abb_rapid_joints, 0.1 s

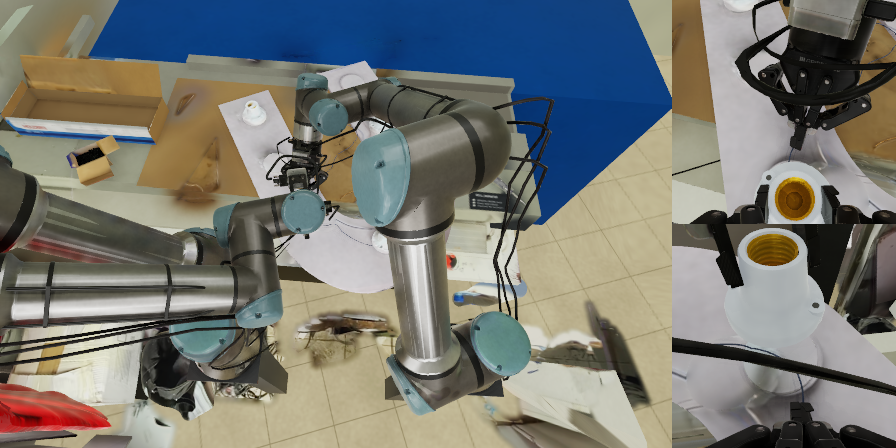R joints 115 -56 89 -97 -74 30, 406 136 33, -50 8 -86, 15 99 0, 1. L joints 15 -120 151 -122 -60 -266, 319 128 112, 49 11 -86, 21 -98 -1, 43. Camera -144 39 942, 46 0 -89, 5 -100 2
T_ROB_R: MoveAbsJ [114.6,-55.8,89.1,-97.3,-73.7,29.8], vmax, fine, tool0;
T_ROB_R: g_MoveTo 1.3;
T_ROB_L: MoveAbsJ [15.2,-119.9,150.7,-122.3,-59.8,-266.3], vmax, fine, tool0;
T_ROB_L: g_MoveTo 43.1;

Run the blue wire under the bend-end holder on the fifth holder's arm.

T_ROB_R: MoveAbsJ [115.1,-55.5,88.4,-96.6,-74.2,28.7], vmax, fine, tool0;
T_ROB_R: g_MoveTo 0.1;
T_ROB_L: MoveAbsJ [14.5,-120.6,150.4,-120.8,-59.8,-267.1], vmax, fine, tool0;
T_ROB_L: g_MoveTo 3.6;
